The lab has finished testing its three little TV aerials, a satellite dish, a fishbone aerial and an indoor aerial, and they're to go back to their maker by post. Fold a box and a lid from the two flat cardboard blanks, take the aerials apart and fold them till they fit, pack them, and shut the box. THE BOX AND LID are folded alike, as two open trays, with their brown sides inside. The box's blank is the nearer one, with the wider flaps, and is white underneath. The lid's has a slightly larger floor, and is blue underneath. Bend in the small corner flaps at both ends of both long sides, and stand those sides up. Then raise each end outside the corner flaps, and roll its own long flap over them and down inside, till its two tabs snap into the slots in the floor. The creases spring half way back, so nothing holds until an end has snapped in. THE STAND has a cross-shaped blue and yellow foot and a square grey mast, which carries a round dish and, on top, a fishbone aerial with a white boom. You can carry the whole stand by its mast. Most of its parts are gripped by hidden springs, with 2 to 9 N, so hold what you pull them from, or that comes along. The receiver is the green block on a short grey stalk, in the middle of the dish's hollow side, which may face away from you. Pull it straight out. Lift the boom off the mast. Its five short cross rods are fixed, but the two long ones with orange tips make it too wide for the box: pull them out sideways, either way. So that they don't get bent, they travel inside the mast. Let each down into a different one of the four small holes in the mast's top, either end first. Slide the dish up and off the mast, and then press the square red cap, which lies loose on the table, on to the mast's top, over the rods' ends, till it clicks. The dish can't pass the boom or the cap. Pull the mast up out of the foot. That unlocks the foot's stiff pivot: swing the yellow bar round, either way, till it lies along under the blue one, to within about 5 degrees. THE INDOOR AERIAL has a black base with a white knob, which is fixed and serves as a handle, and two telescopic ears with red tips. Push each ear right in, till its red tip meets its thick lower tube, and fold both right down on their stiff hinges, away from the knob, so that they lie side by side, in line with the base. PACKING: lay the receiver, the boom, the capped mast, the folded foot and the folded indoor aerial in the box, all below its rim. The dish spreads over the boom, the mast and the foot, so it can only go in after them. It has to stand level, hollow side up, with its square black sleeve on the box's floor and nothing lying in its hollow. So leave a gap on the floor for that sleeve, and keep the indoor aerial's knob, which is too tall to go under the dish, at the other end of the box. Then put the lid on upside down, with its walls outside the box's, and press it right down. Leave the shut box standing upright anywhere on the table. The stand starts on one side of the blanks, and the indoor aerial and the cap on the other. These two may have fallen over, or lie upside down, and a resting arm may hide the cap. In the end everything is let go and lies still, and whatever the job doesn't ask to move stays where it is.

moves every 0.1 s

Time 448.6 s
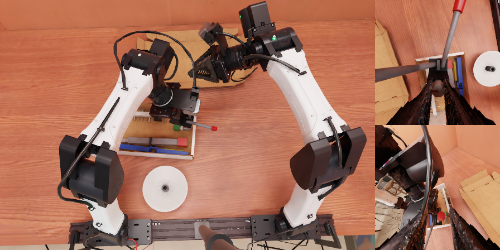C571 R502653341411545500521543588035 L493684324535593489476498403020

R500510494496499500500
R500508494496499500500
R500508494496499500500
R499508494496499500500
R500511494496499500500
R500514495496499500500
R501514495496499500500
R501512494496498500500
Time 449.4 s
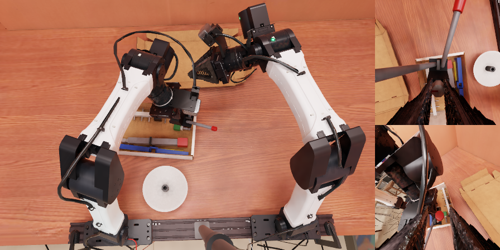C571 R502654341411545499521544587035 L493684324535593489476498403020

R500510494497498500500
R500510495497499500495
R500510495497499500495
R500510494497499500494
R501509494497499500494
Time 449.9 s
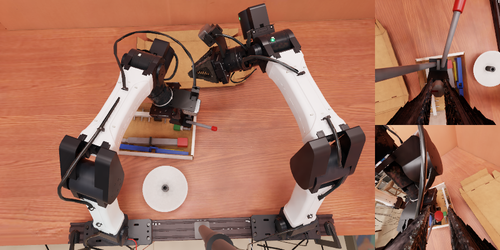C571 R501654342411545499521544587028 L493684324535593489476498403020

R501509494496499500494
R501508494497498500494
R501508494497499500494
R500508494497499500494
R501508494497499500494
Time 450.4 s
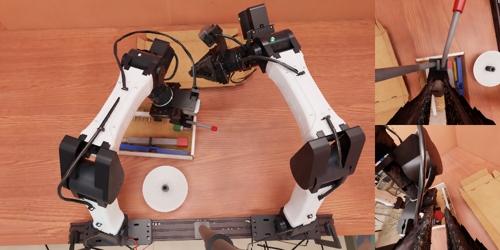C571 R501655342411545499521544587017 L493684324535593489476498403020

R501508494497499500494
R501508494497499500494
R501508495497499499495
R501508495497499499495
R501508495497499500495
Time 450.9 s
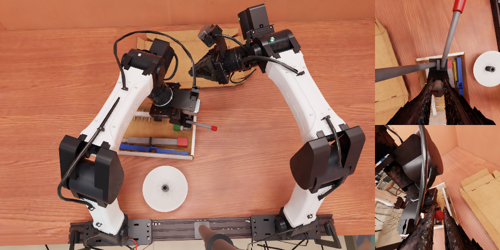C571 R501655341411545499521544587012 L493684324535593489477498403020

R501508495497499500507
R501508495497499499500
R501508495497499499500
R501508495497499500500
R501508495497499500500
R501508495497499499500
R501508495497499499500
R501508495497499500500
R501508495497499500500
R501508495497499499500
R501508495497499499500
R501508495497499499500
R501508495497499500500
R501508495497499500500
R501508495497499499500
R501508495497499499500
R501508495497499499500
R501508495497499500500
R501508495497499500500
R501508495497499499500
R501508495497499499500
R501508495497499500500
R501508496
R501508496
R501508496497499500500
R500516491
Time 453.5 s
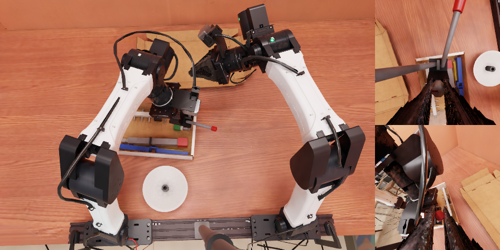C571 R501655341411545499521544587013 L492684324534593489476498403020

R499524487498499500500
R498530484
R499530483 L502499500
R500529483499500498500 L502499499
R500529483 L502499499
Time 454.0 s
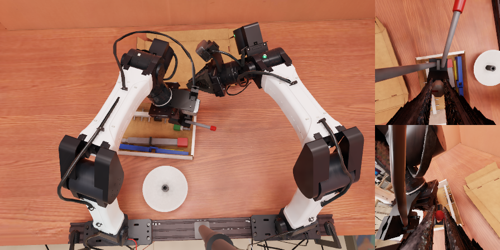C571 R500665336410543497518545587013 L492685324534594490477498403020

R501521487 L502499499
R501519488500501497500 L502499499
R501518488501501497500 L502499499
R501519488501501497500 L502499499
R502514490501500497500 L502499499
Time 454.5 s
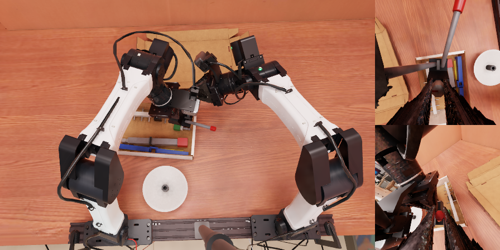C571 R499671333410543497519546587013 L492685324534594490476498403020

R502513491501500497500 L502499500
R502513491501500497500 L502498500
R501516489501500497500 L502498500
R501519488501500497500 L502498500
R501521487500500496500 L501498501
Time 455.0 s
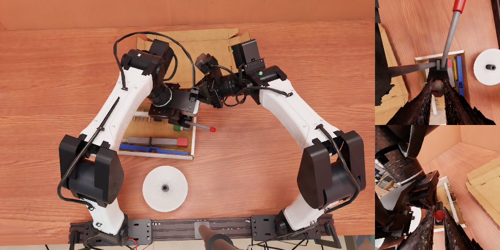C571 R499671333409542499519544588013 L492685323533594489475498403020

R500522487499499496500 L502497501
R500522487499499495500 L502497502
R500521487499499495500 L502497502
R500521488499499495500 L503497502
R500521488498498495500 L503497502
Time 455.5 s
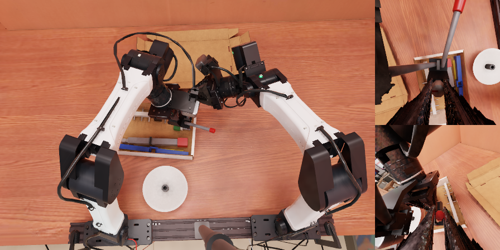C571 R499671332409541500519543588013 L492685323533594489475497403020

R500520488498498495500 L503496503
R500520488499498495500 L503496503
R500520488499498495500 L503496503
R500520488499498495500 L503496503
R512517487499498495500 L503496503
R523513486499498495500 L503496503
R532516484500498496500 L503496503
R535520482501498497500 L499497506
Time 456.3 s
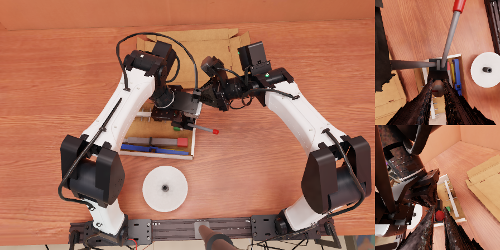C571 R504671330409542499519544588013 L494685321535593486475496403020

R534528479501498497500 L495498508502498501490
R532534476500498496500 L494498508503498502490
R526538475500498496500 L495498507503499502490
R520538477501498496500 L497498506
R516534479501499496500 L499497505
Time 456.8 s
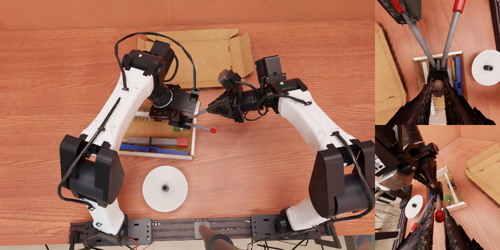C571 R514679325409542499519545587013 L492685323533594488477496403020

R510526484501499496500 L502496504
R507521485501499496500 L504496503
R505518487502498497500 L505496503
R506518487501499497500 L506496502
R505517487501499498500 L506496502501501497490
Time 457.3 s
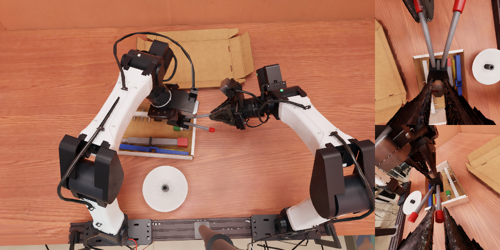C571 R516684322410543498520545587013 L491685323532594488477496403020

R505516487 L506496502501501497490
R505515487 L507496502501501497490
R505514488 L507496501501501497490
R505512489 L507496501501501497490
R504508491 L507496501501501497490
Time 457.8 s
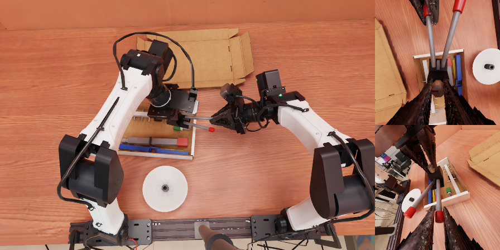C571 R517688320410543498520545587013 L491685323532594489477496403020

R504506492 L507496501501501497490
R504506493 L507496501501501497490
R503505492 L506496501
R503505492 L505496500
R502505492 L504497500
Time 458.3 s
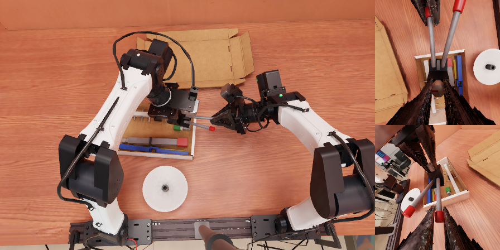C571 R517688320410544498520545587013 L491685324533594490477497403020

R502505492 L504497500
R502505492 L504497500
R502505492 L504498499
R502505491 L504498499
R502503493 L503499499
R501501495 L502499499
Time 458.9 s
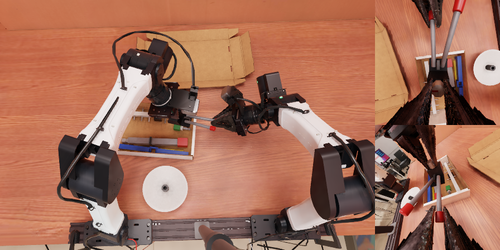C571 R517690319410545498521544587013 L492685324534594490477498403020

R500500496 L502499499
R500500496 L502499499
R500500496 L502499499
R500499496 L502499499
R500499497
R500499497
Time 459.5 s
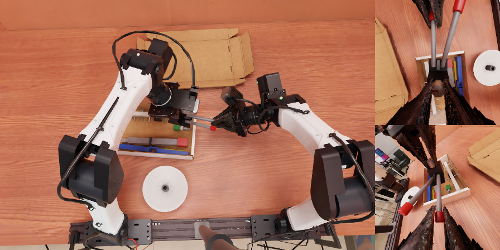C571 R518690319411545498521544587013 L492684324534593489477498403020

R500499497
R500499497
R500498498
R499498498
R499498498
R499498498
R500498498
R500498497
R499498497
R499498497500499500514
R499498496500498500507
R499498496500498500511 L498502499
R499497498501499500507 L493505498499500504490
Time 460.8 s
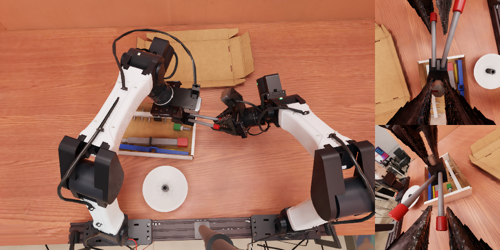C571 R518691317411546497520544588026 L494683324538592490477499403020

R512495496501499501505 L492506499499500504490
R525494492 L492505499499500504490
R529488495504499495500 L492505499499500504490
R526481502510499491500 L492506500499500504490
R516477509516501480494 L492506500500500504490
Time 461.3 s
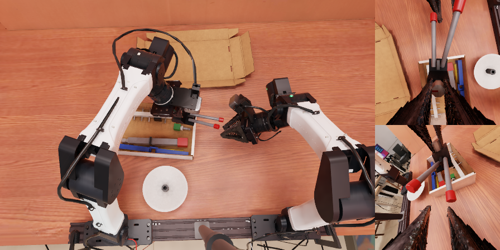C571 R526690312415553494522545586028 L494683324538592490477499403020

R512478512518505472494 L492506499500500504490
R509480512518513469492 L492507498499500505490
R506482511517520469494 L491507498499500505490
R508484512518529476492 L491506498499500505490
R510490509517536482495 L491506499499500505490
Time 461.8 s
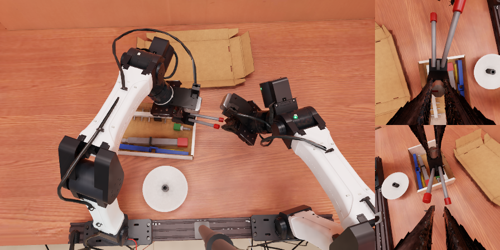C571 R525680314438574525542504591015 L494683324538592490477499403020

R513493508516540491494 L492506499499500505490
R513492509517542497500 L492506500500500504490
R514491510517542505500 L492507499499500504490
R514490511517541511500 L491507498499500505490
R515490511516540517500 L491507498499500505490
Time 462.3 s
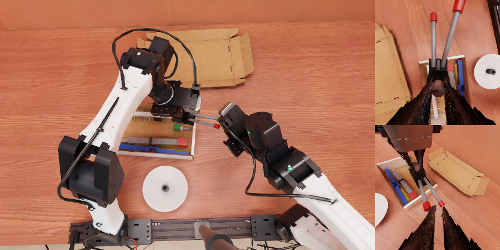C571 R524676315454559567574483565010 L494682324538592490477499403020

R515490511516538521500 L491507498499500505490
R512491511514535523489 L491507498499500505490
R510491510513532525489 L491507498499500505490
R498494514507525517500 L492507499499500504490
R488500518502518509500 L493507499499500504490
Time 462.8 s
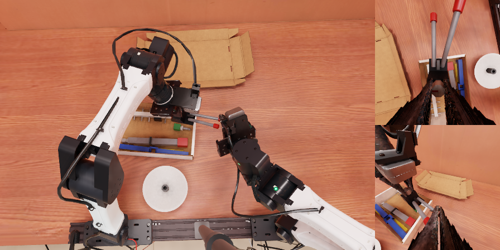C571 R522673318467534588593495537000 L494683325537592491477500403020

R478502521500512505500 L494506499499500503490
R470489524502508506500 L494506499499500503490
R475484517503505507500 L497505498
R482484509502502507500 L501503496
R487484505502500508500 L506502494497501497490
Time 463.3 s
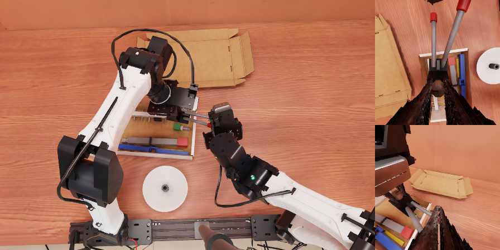C571 R517676323476535591596493528000 L491684326532595493478500402020

R488485505501500507500 L507502494497501496490
R488485504501499507500 L506502494497501496490
R488485504501499507500 L506502493496501496490
R488487504501499506500 L506502493496501497490
R488487504501499506500 L506502493497501496490
R488487504501499506500 L506502494497501496490
R489487504501499506500 L506502493496501497490
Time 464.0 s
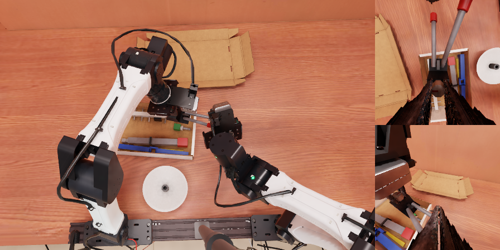C571 R517675323476534591596494528000 L491684326532595493478500402020

R489487504501499506500 L506502492496501497490
R490490502501499505500 L507502494497501496490
R493495502500499504500 L506502494497501497490
R494496502500500503500 L505502494497501497490
R495497502 L505502494497501497490
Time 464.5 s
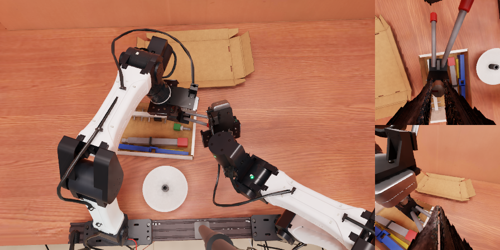C571 R515673323474532591596496529000 L491684326532594493478500402020

R496496502 L505502494497501497490
R497497503 L505503494497501497490
R497497503 L505503494497501497490
R497497503 L504503494497501498490
R497497503 L503503494497501498490
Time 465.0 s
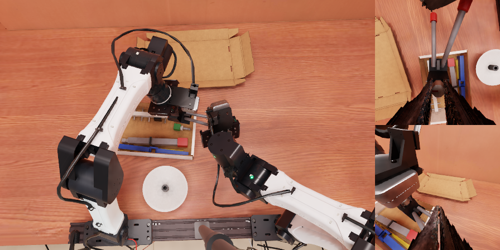C571 R515673323474532591596497529000 L491683326534594492478500402020

R497497503 L503503495497501499490
R497497503 L503503495498501499490
R498498503 L503503495
R499498502 L502503496
R499498501 L501504496
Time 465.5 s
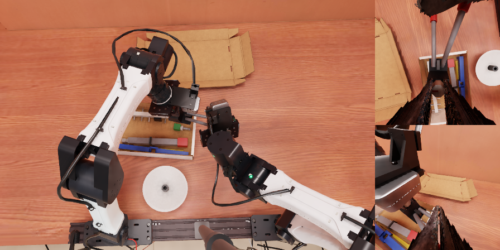C571 R514673324473532591596498529000 L492683325534594492478500403020

R500498501 L501504496
R499509505 L501503496
R499520508 L501504495
R501530507 L500504496
R506539503497500497500 L500504496
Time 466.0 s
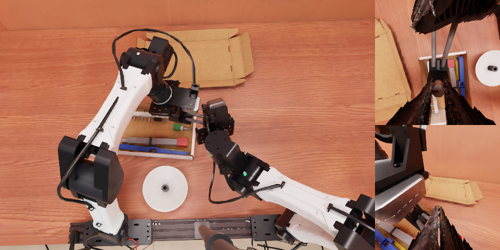C571 R511675326471528592595502530000 L492683325534594492478500403020

R509542501496500495500 L500504496
R510540500496501495500 L500504496
R511535500497501495500 L500504496
R512532500498502496500 L500504496
R512528500498502496500 L500504496
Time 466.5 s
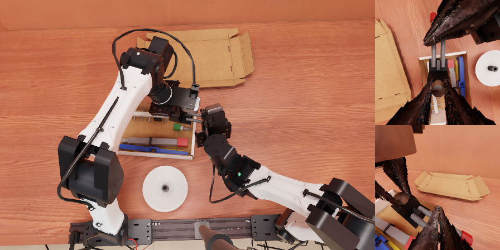C571 R510684326470528591595502531000 L492683325534594492478500403020

R512524499497502495500 L500504496
R513524498496502494500 L501503496
R514527498496502494500 L501503495497501499490
R514529498496502494500 L502502496
R515532498496502493500 L502502496498501498490
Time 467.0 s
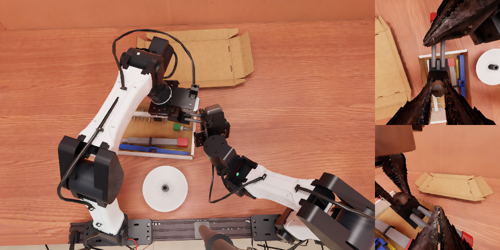C571 R509685327469526591595504531000 L491684326532594493478500402020

R516534497495502492500 L503502496497501497490
R517533497495502491500 L504501495497501497490
R518531496494502491500 L505500495497501496490
R518530496494502491500 L506500495497501496490
R518530496494502491500 L506500495497501495490
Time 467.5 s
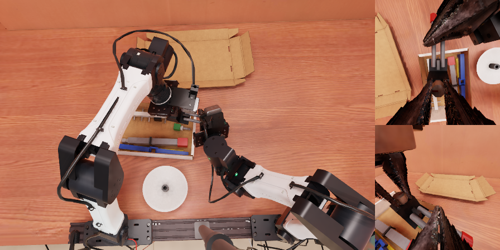C571 R508686327468524591595505532000 L491684326531595493478500402020

R519530496494503491500 L506500495497501495490
R519530496494503491500 L506500495497501495490
R519529496494503491500 L506499495497501495490
R519529496494503491500 L506499495497501495490
R518528497494503491500 L506499496497501496490
R518528497495503491500 L506499496498501496490
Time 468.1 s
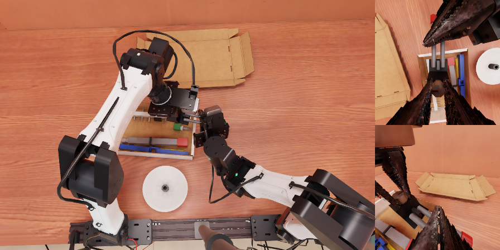C571 R508686327468525591595505532000 L491684325531595493478499402020

R518527497495503491500 L505499496498501496490
R518527497495503491500 L505499496498501496490
R518526497495503491500 L505499496498501496490
R518526497495503491500 L505499496498501496490
R519512494495504492500 L505499496498501496490
R519497491495505492500 L505499496498501496490
R519480489496507494500 L505498498498501496490
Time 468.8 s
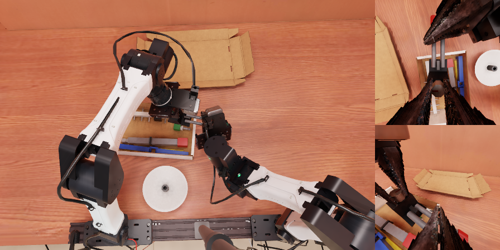C571 R511686325471532590595500531000 L492684324535593490477498403020

R516468491499508497500 L502498500
R523467491502506500500 L498500502
R533466493504505503500 L494501504502500504490
R540472493504505503500 L492503505502500505490
R534489494501504500500 L491503505502499506490
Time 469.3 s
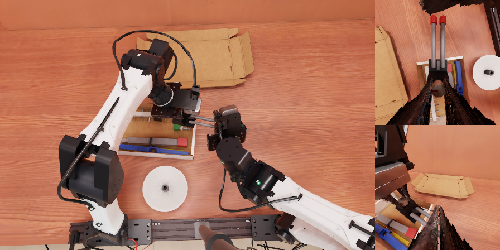C571 R520673321474530592596502526000 L495683323540591488476498403020

R531501494499502497500 L491503505502499506490
R529506494498501496500 L490503505502499507490
R529504493499501497500 L490503505503499507490
R525503494 L490503506503499507490
R521506495499500496500 L491503506503499507490
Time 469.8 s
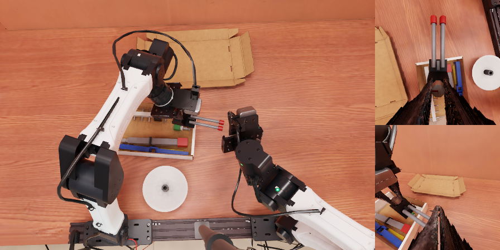C571 R529671319475530592597502525000 L495683323540591488476497403020

R518508496499500496500 L491503506503499507490
R516508496499500496500 L490503506503499507490
R516509496498500496500 L490503506503499507490
R516508496498501496500 L491503506503499507490
R516508496499501496500 L490503506503499507490
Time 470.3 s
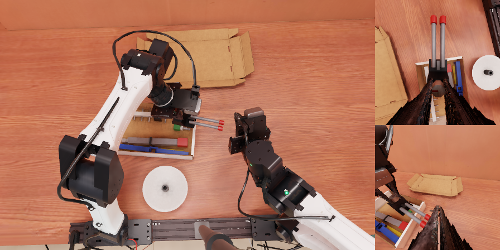C571 R533670318475530592597502526000 L495683323540591488476497403020

R514508497499501497500 L490503506503499507490
R511510498499501497500 L491503506503499507490
R509511498498501496500 L491503506503499507490
R508512498498501496500 L491503506503499507490
R508511499499501496500 L490503506503499507490
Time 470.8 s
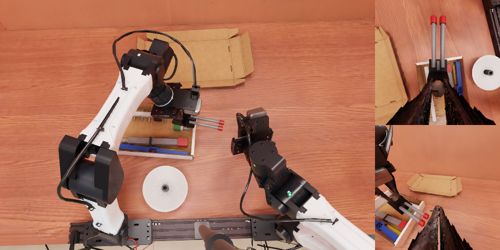C571 R534670317474530592596502526000 L495683323540591488476497403020

R508510499499501497500 L490503506503499507490
R508510499499501497500 L491503506503499506490
R508509499499502497500 L491503506503499506490
R508508499499502497500 L491503506503499506490
R509508499499502497500 L491503506503499507490
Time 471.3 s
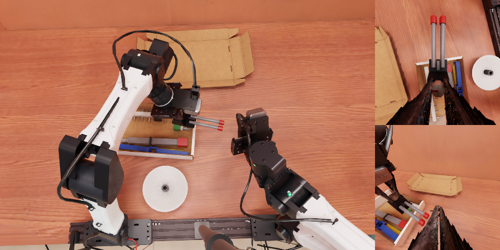C571 R534670317474531592596502527000 L495683323540591488476497403020

R508508499499502497500 L491503506503499506490
R508508499499502497500 L491503506503499506490
R508508499499502497500 L492503505502499505490
R508508499499502497500 L492502505502499505490
R508508499499502497500 L493502505502499505490
R508508499499502497500 L493502505502499505490
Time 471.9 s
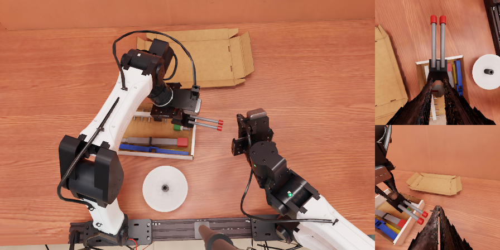C571 R535671317475531591596501526000 L494684323539591488476497403020

R506506500 L493502505502499505490
R504503501 L493502505502499505490
R504502501 L493502505502499505490
R503502500 L494502505502499504490
R503502500 L496501504502499503490
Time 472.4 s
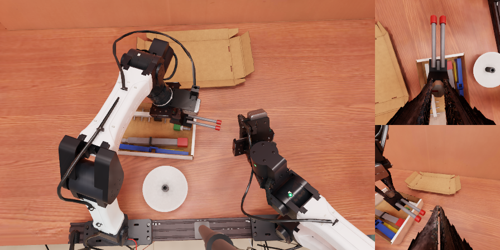C571 R535672317475532592597500526000 L493684324536593489476498403020

R503502500 L497501503
R503502500 L498501502
R502502500 L499500502
R502501500
R502501500
R502501500
R502501500 L485501502500498500490
R502501500 L470503501500496500490
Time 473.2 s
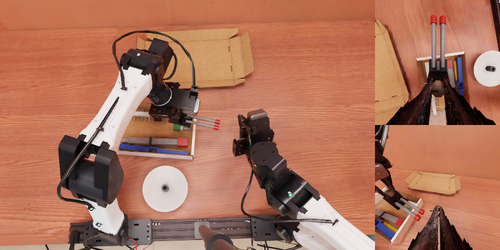C571 R535672317475532591597500526000 L491684324535593490478498403020

R502501500 L461504500500496500490
R502501501 L456505497499497499490
R502501501 L456506495499498499490
L459508494499499499490
L459508492498499499490
